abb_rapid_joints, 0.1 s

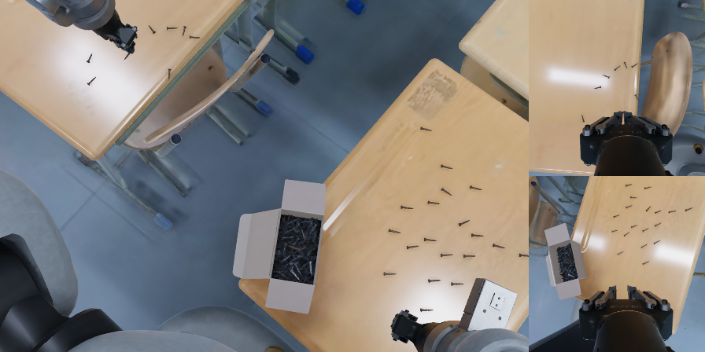R joints -30 38 -32 134 140 -37 84, 278 -98 144, 12 21 -97, 29 -94 -17, 20. L joints 104 35 -4 -98 -130 19 3, 353 545 99, 19 3 -98, 13 -99 0, 6. Camera 107 20 1029, 23 20 -95, 65 -76 0
T_ROB_R: MoveAbsJ [-29.8,38.0,-32.0,133.9,140.5,-36.7,83.8], vmax, fine, tool0;
T_ROB_R: g_MoveTo 20.3;
T_ROB_L: MoveAbsJ [104.3,35.1,-3.8,-97.7,-129.6,18.5,3.1], vmax, fine, tool0;
T_ROB_L: g_MoveTo 5.6;

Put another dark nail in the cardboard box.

T_ROB_R: g_MoveTo 20.1;
T_ROB_L: MoveAbsJ [103.3,36.7,-6.5,-107.7,-121.4,15.8,0.3], vmax, fine, tool0;
T_ROB_L: g_MoveTo 0.0;
